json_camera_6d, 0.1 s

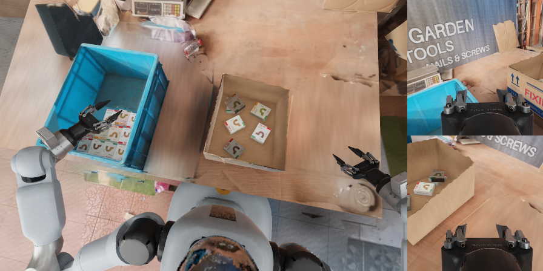R 525 63 778, -19 -50 84, 87 -49 -10, 60. L -332 -107 763, 61 -63 48, 76 64 -12, 60. Camera 1059, -7 -27 -96
{"right": {"position": [0.525, 0.063, 0.778], "rotation": [-0.463, -0.712, -0.527, 0.866, -0.491, -0.098], "gripper": 0.060}, "left": {"position": [-0.332, -0.107, 0.763], "rotation": [0.238, -0.436, -0.868, 0.755, 0.645, -0.117], "gripper": 0.060}}

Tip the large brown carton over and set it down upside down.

{"right": {"position": [0.510, 0.034, 0.799], "rotation": [-0.598, -0.651, -0.467, 0.770, -0.629, -0.109], "gripper": 0.033}, "left": {"position": [-0.265, -0.127, 0.789], "rotation": [0.366, -0.405, -0.838, 0.671, 0.739, -0.064], "gripper": 0.033}}
